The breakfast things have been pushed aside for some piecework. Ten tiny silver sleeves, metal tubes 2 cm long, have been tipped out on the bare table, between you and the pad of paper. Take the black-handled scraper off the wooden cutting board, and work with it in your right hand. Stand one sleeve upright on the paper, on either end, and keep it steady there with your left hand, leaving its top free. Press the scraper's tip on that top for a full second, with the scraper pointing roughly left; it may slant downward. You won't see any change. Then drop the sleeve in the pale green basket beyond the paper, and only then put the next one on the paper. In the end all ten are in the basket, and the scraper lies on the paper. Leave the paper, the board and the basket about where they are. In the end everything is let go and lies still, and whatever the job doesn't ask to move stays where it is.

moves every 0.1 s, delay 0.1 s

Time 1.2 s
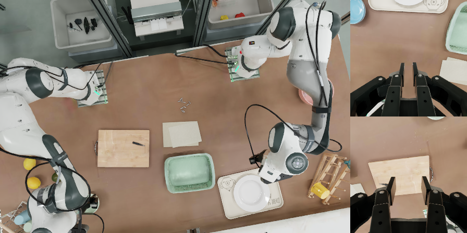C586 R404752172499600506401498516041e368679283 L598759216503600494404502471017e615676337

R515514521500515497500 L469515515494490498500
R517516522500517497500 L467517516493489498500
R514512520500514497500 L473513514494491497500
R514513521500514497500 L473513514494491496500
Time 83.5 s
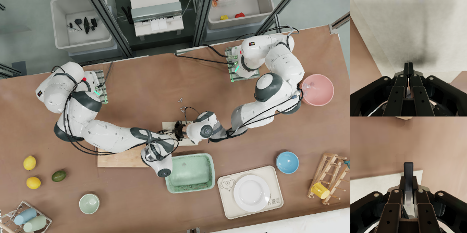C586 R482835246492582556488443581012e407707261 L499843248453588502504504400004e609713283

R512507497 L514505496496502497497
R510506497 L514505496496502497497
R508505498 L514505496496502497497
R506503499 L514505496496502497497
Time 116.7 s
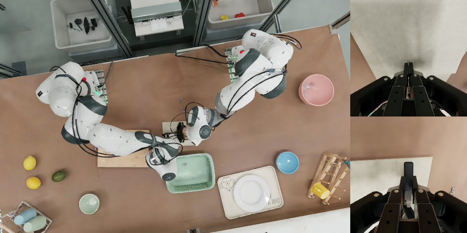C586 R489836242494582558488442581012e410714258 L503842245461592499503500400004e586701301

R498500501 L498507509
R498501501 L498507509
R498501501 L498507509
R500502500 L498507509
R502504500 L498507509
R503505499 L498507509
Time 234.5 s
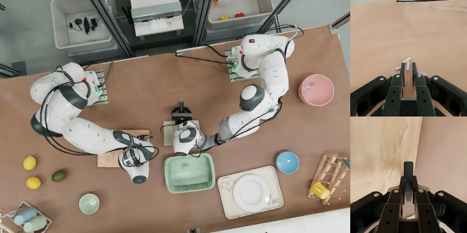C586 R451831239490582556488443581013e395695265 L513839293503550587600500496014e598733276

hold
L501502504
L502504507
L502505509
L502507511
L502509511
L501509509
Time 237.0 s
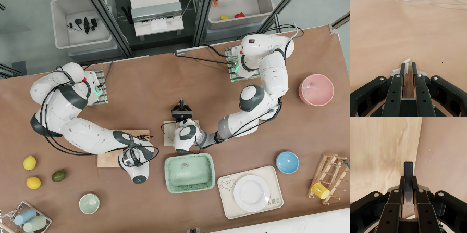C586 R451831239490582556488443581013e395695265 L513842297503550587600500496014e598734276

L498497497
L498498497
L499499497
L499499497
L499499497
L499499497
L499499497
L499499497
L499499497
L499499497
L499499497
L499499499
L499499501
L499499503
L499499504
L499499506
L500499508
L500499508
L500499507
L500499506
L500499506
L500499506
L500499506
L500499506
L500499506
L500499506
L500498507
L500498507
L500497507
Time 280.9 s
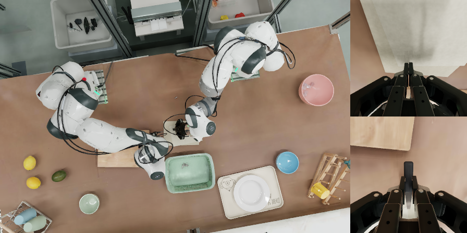C586 R471832244489581557487442580013e404703263 L501839250449586500509506401004e566700325

R512510494 L504504492494509494497
R510510495 L504503492493509494497
R508508497 L504502491493509494497
R504505498 L504501491493509494497
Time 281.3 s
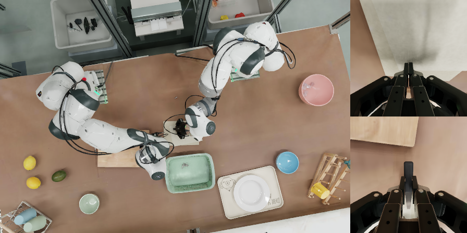C586 R473834243490582557487442581013e405704262 L501841250449586500510506401004e565701325

R501502498 L504501490493509494497
R499499498 L505502491493509494497
R498497499 L505503491493509494497
R498497500 L505504492493510494497
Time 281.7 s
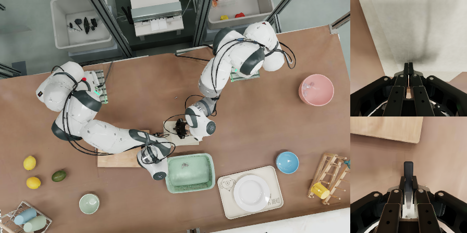C586 R474836242490582557487443581013e406706262 L501841250449586500510506401004e565701324

R498497501 L506505492493510493497
R498497502 L506505492493510493497
R498497502 L506505492493509493497
R498497502 L506505492493509493497
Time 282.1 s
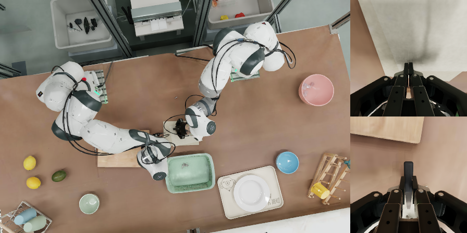C586 R474836242490582556487443581013e406706262 L501841250448585500510506401004e565701324

R498497502 L506505492493509493497
R498497501 L507505492493510493497
R498497502 L507505493494509493497
R497498502 L507505493495508493497
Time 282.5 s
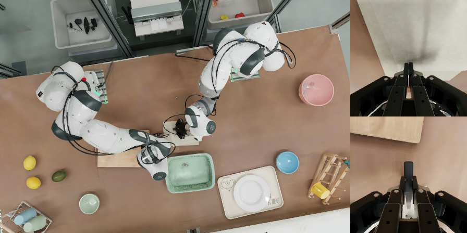C586 R474835242490582556487443581013e406706262 L500841250448586499509504401004e565701324

R497498502 L507505493495508493497
R497499503 L507505495496508493497
R497500503 L507505496496508493497
R498500502 L507505497497507494497
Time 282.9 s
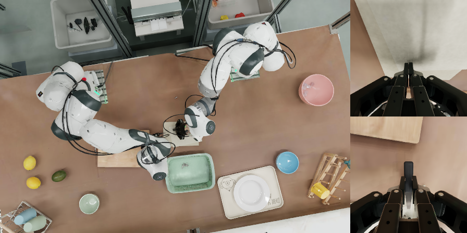C586 R474835242490582556487443581013e406705262 L500841249449586498508502400004e565701324

L507505498497507494497
L507505499498506495497
L507505500498506495497
L507505500498506495497
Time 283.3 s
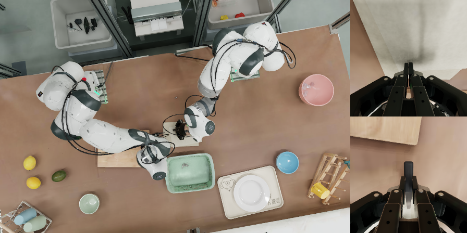C586 R474835242489582556487443581013e406705263 L500842248450586498507501400004e565702324

R509500502 L508507500498506495497
R518499505 L508508501498506495497
R526498507 L508508501498506495497
R532498507 L508508501498505495497
R529499504 L508508501499505495497
R528501503 L508508501499505495497
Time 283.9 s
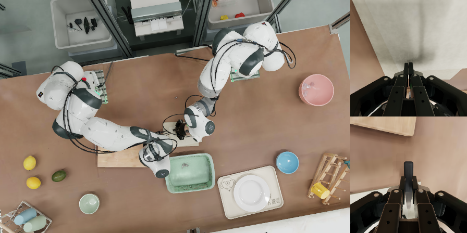C586 R479833245489583555487444582013e408705264 L500842248450586498507501400004e565702324

R526503502 L508508501499505495497
R525505501 L508508501499505495497
R524506501503502500490 L508508501499505495497
R522509501503502500490 L508508501499505495497
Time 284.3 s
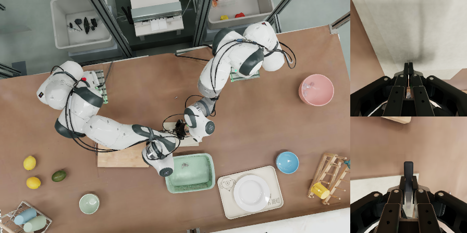C586 R482832246489583554486445582013e409706265 L500842248450586498507501400004e565702324

R519511501503501500490 L508508501499505495497
R516512501 L508508501499505495497
R513513500 L508508501499505495497
R512512500 L508508501499505495497
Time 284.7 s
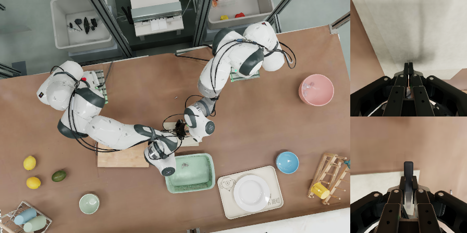C586 R484833247488583555487444582013e410708264 L500842248450586498507501400004e565702324

R511512499 L508508501499505495497
R511510499 L508508501499505495497
R512509498 L508508501499505495497
R512508498 L508508501499505495497
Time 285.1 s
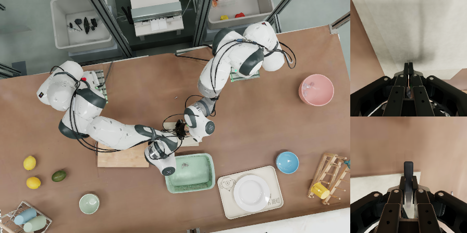C586 R483835247488582555487443581013e411708264 L500842248450586498507501400004e565702324

R513507498 L508508501499505495497
R513507498 L508508501499505495497
R513507498 L508508501499505495497
R512507498 L508508501499505495497
R509505499 L508508501499505495497
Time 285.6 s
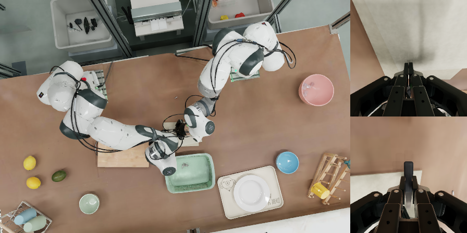C586 R485836247488582555487443581013e412710263 L500842248450586498507501400004e565702324

R505502499 L508508501499505495497
L508508501499505495497
R500498500 L508508501499505495497
R500497501 L508508501499505495497
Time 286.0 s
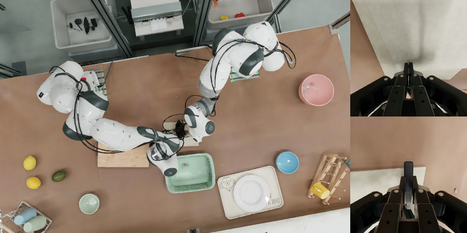C586 R487837246489582556487442581013e413712262 L500842248450586498507501400004e565702324

R499498501 L508508501499505495497
R499498501 L508508501499505495497
R499498501 L508508501499505495497
R499498501 L508508501499505495497
R499498501 L508508501499505495497
R499498501 L508508501499505495497
R498498501 L508508501499505495497
R498499501 L508508501499505495497
R498499501 L508508501499505495497
R498499501 L508508501499505495497
R498499501 L508508501499505495497
R498499501 L508508501499505495497
R498499501 L508508501499505495497
R500500501 L508508501499505495497
R500502500 L508508501499505495497
R501504500 L508508501499505495497
R502506500 L508508501499505495497
R502506500 L508508501499505495497
R502506500 L508508501499505495497
R501506499 L508508501499505495497
R500506499 L508508501499505495497
R500506499 L508508501499505495497
R500506499 L508508501499505495497
R500506499 L508508501499505495497
R500506499 L508508501499505495497
R500506499 L508508501499505495497
R500506499 L508508501499505495497
R500506499 L508508501499505495497
R500506499 L508508501499505495497
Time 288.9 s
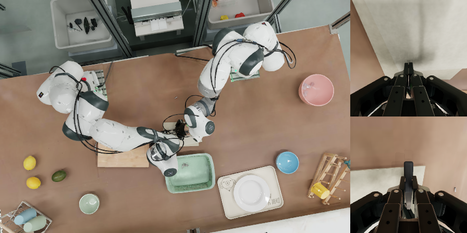C586 R487837246489582557487442581013e412712262 L500842248450586498507501400004e565702324

R500505499 L508508501499505495497
R501504499 L508508501499505495497
R502502498 L508508501499505495497
R502501497 L508508501499505495497
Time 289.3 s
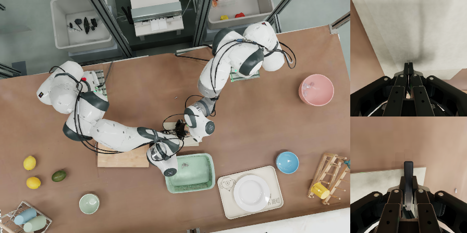C586 R486838247489581557488442580012e412713261 L500842248450586498507501400004e565702324

R502501497 L508508501499505495497
R502501497 L508508501499505495497
R502501497 L508508501499505495497
R502501497 L508508501499505495497
R502501497 L508508501499505495497
R502501497 L508508501499505495497
R498494497 L507503500499505495497
R493487496 L506499499499505495497
R480482493 L510487499496508495497
R466478490499499501490 L513475499494511496497
R453478489 L517466489492513497497
R444477491 L519457482491515498497
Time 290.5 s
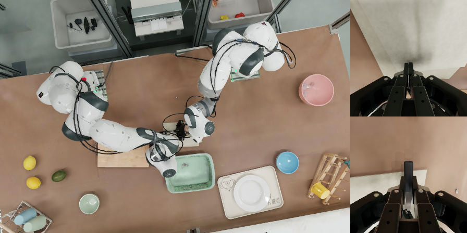C586 R483838244489582557488442581012e411711261 L502840246452588496502496400004e566701324

R444477495499498502490 L518454481491516499497
R446478497499497502490 L518455478491516500497
R447479498499497502490 L517458476492517501497
R447481498498496502490 L517461474493518501497
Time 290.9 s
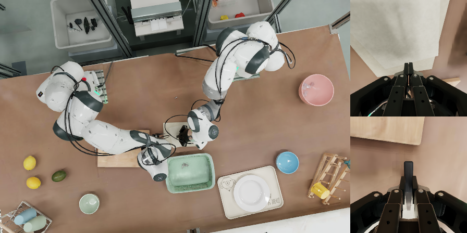C586 R471835241488581557489441580012e406706262 L507832235453588491492485401004e569698323

R457483499498496502490 L512469482495515500497
R468484501498497502490 L511469480495515500497
R478485503498497501490 L511469478494515499497
R483486504499497501490 L512467474493517499497
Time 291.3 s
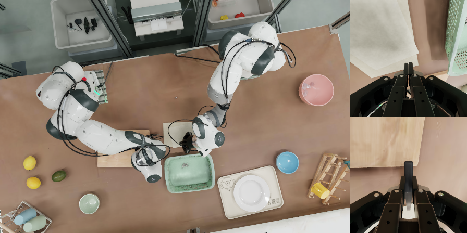C586 R464834240487581557489442581012e403703263 L511826226452587490482478404004e572697320

R484487503499497501490 L510471481495514499497
R484487503499497501490 L510474477494514499497e515494490
R486487503 L511477474493515498497e513497488
R490488502 L511477468492517498497
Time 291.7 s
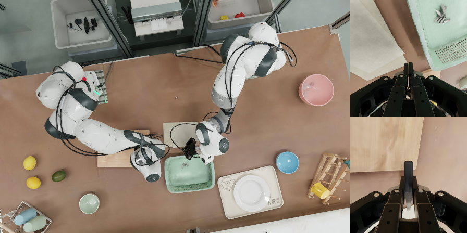C586 R462833240486582556488442581012e402701264 L515820216451586487473471408004e574697317

R494491502 L508481476495514498497
R497496501 L507487472494514498497
L506492468494515497497
R501502500 L506495462492516496497
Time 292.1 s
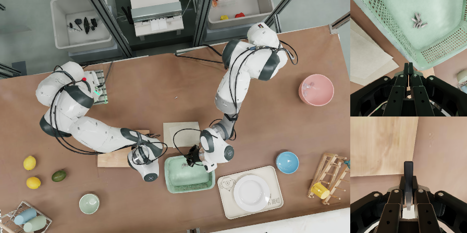C586 R460830241486582555488443581012e401698265 L518817206449585486465464413004e575699313

R502503500 L504496471494513496497
R503502500 L504504470494514496497
R503502500 L503511470493515496497
R503503499 L503512471492515496497
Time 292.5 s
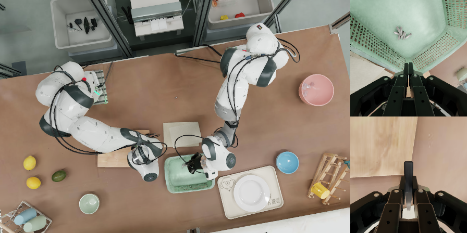C586 R460830241485582556487443581012e400698265 L519819196449584484457459420004e574705307

R502503498 L502521473492515496497
R502503498 L500527477492515497497
R503502498 L497522484493512498497
R503500497 L495511490484528495497
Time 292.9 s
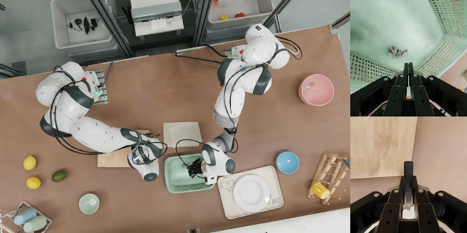C586 R460831241485581556488442581012e401699265 L522829189450585483447455428004e573712301

R503500498 L495498494473545491497
R502499499 L494488496466558489515e512494495
L495483497462563488515e515489496
L498483499462566487515
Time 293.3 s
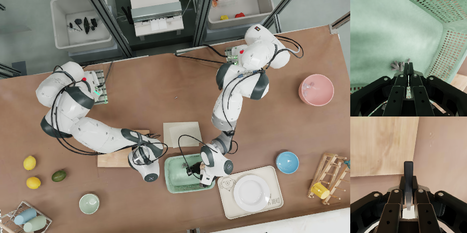C586 R461831241485582556488442581012e401699264 L520833187449584482419446477016e573716297

L500482501461567486500
L497467508470550490500
L493453515479533495500
L490442522486520499500
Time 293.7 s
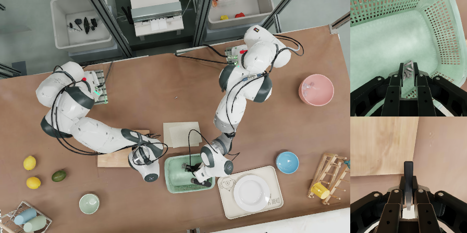C586 R461831241485581556487442581012e401699264 L519831186447583481418456537019e577714296

L491444536489515501500
L494451549490513502500
L495458559490512503500
L498468551492510502500
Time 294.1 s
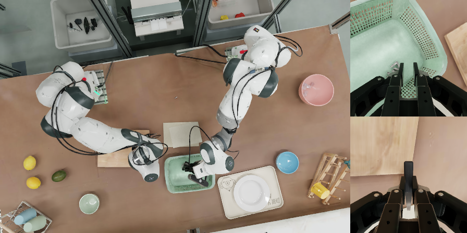C586 R461831241485581556487442581012e401699264 L515819192442578478424458550019e579706301

L499475554492509502500
L499478555492509503500
L498480560491510503500
L499481552492509502500
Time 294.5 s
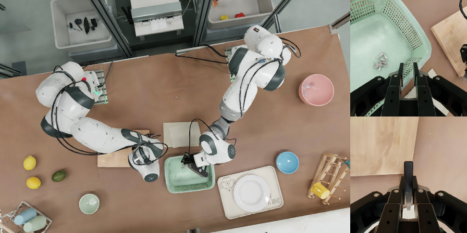C586 R461831241485581556487442581012e401699264 L513817204437574476429458557019e583699307

L500481553492508502500
L501481554492507502500
L500482559492508502500
L501483552494507501500
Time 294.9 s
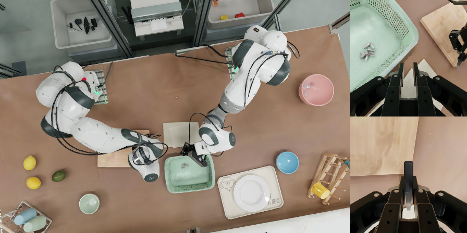C586 R461831241485581556487442581012e401699264 L512818216434571474433460562019e585694312

L501483553494507501500
L501483553493507501500
L501485557493507501500
L501485550494506501500
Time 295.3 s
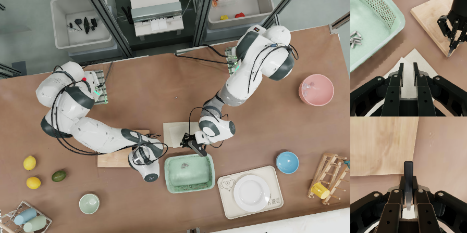C586 R461831241485581556487442581012e401699264 L512819229433569473435462565019e587690316

L500484551494506501500
L500484552493507502500
L500484555492507502500
L501483548493507502500
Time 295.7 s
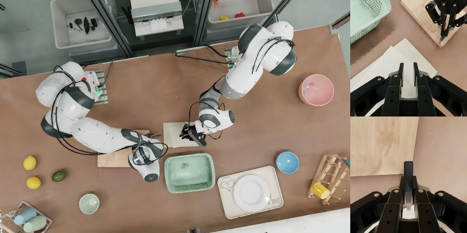C586 R461831241485581556487442581012e401699264 L511820241432567471436464568019e588687321

L500484549493508502500
L499484550492508503500
L498485555491509504500
L498484548493509504500
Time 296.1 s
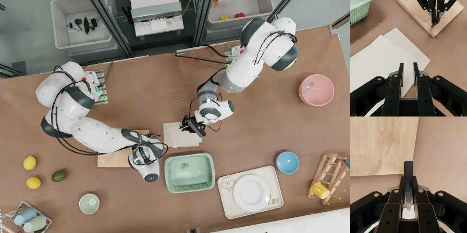C586 R461831241485581556488442581012e401699264 L511822253431566470438468572019e589685325

L498486549492511504500
L497487548490512505500
L497489552488513505500
L497488545490512504500
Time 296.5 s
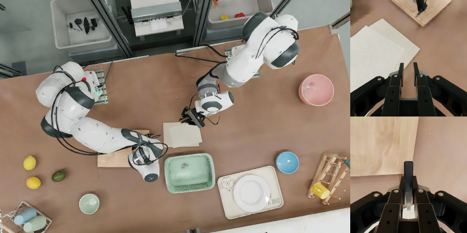C586 R461831241485581556488442581012e401699264 L511825265428563471444472578019e589684328

L497490547490513504500
L496490547488515504500
L496493551486516505500
L497490543489514504500
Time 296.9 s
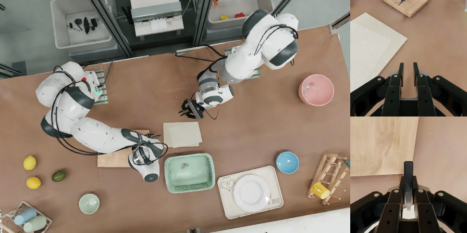C586 R461831241485581556488442581012e401699264 L510828277425561473452479585019e589684330

L497492544489514504500
L496494545488515504500
L495496549486516505500
L496496542489513504500
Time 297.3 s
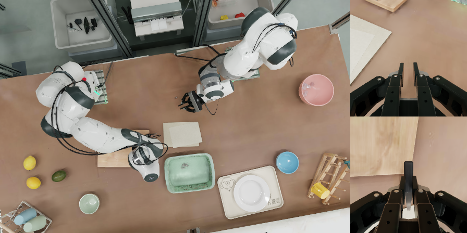C586 R460831241485581556488442581012e401699264 L510831286423558475461486591019e587684332

L497499540490513504500e482500537
L495501539490513504500
L495503536491512504500
L496504533492511504500
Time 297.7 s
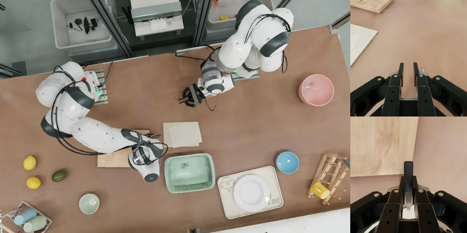C586 R460831241485581556488442581012e401699264 L509833296419555477470495595019e581685341

L497504528493509503500
L499500520495508503500
L499499515497506503500
L499498511498505504500e491506518
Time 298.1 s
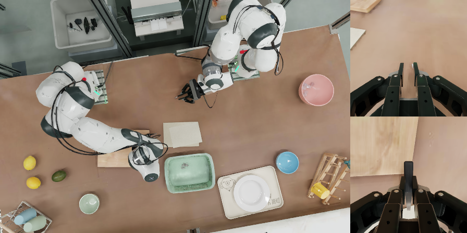C586 R460831241485581556488442581012e401699264 L509837301418554479475500597019e574688349

L499498510499504505500e489507520
L499500512500504505500
L499503514501503504500
L500502512502502504500
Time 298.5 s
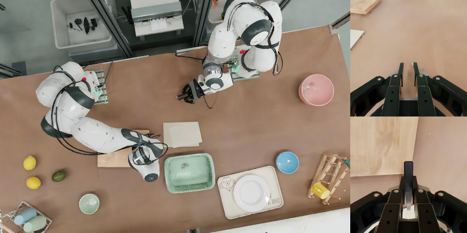C586 R460831241485581556488442581012e401699264 L509839301417552480478503597019e570691352

L499497509502501504500e494506519
L498493508502500504500e498502516
L497490508502500504500
L497489507503499505500
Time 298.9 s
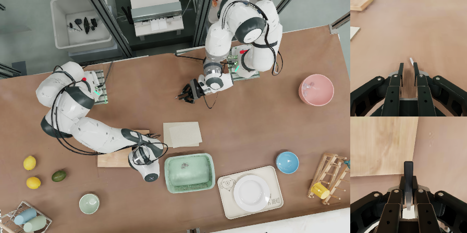C586 R460831241485581556488442581012e401699264 L509841302417553481480503598019e567693355

L497488505503499505500
L499490504502499504500
L501493504502499503500
L502495504
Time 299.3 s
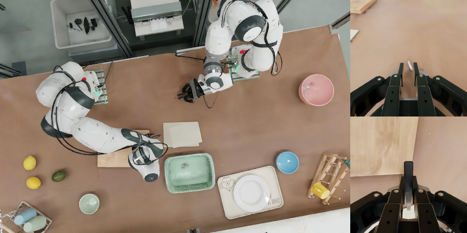C586 R460831241485581556488442581012e401699264 L508839303416551482479501598019e567693357

L501496502
L500496500
L499496499
L499496500
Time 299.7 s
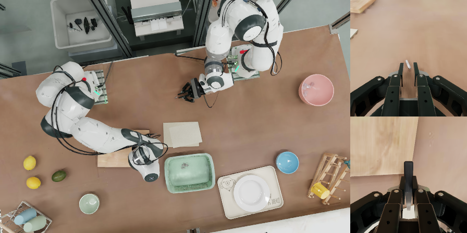C586 R460831241485581556488442581012e401699264 L509839304415550482479500598019e567693357

L499496500
L500497499
L501499499
L501500498
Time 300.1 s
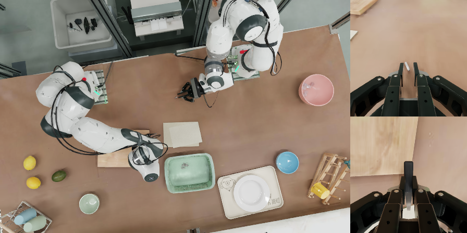C586 R460831241485581556488442581012e401699265 L508838304415549482479499598019e568693357

L501501498
L501501498
L501501498
L501501498
L500501498
L500501498
L500501498
L500500498
L500500498
L494502497
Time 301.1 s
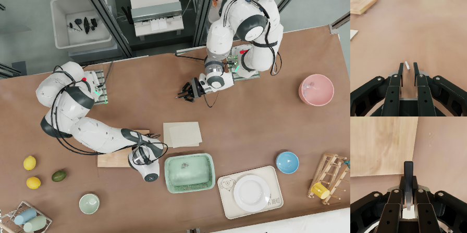C586 R460831241485581556488442581012e401699265 L509838304415550482479499598019e568692356

L489504497
L488504497
L487506496
L487507496
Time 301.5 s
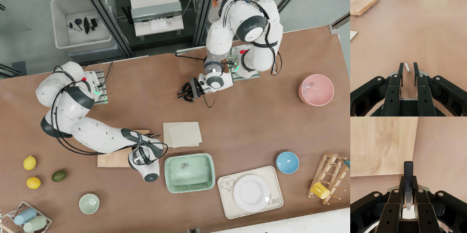C586 R460831241485581556488442581012e401699265 L507838304415550482479500598019e568693355

L487508496
L489508496
L491509497
L493510498
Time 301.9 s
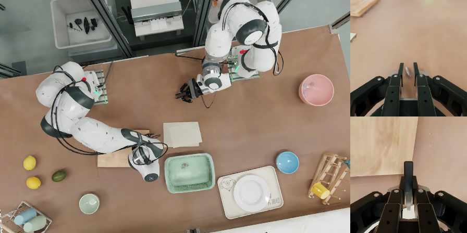C586 R460831241485581556488442581012e401699265 L504839303415549482479500598019e567693352

L495511499
L496511499
L497510499
L497508500
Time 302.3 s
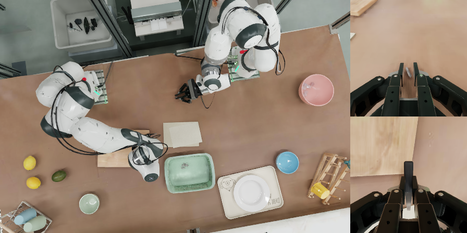C586 R460831241485581556488442581012e401699265 L504840302415549482479500598019e567693350

L497507501
L497507501
L497507501
L497506500
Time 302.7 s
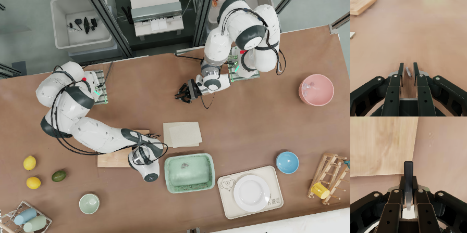C586 R460831241485582556488442581012e401699265 L504841303415549482479500598019e567693349

L499506499
L500506498
L501505497
L501504497
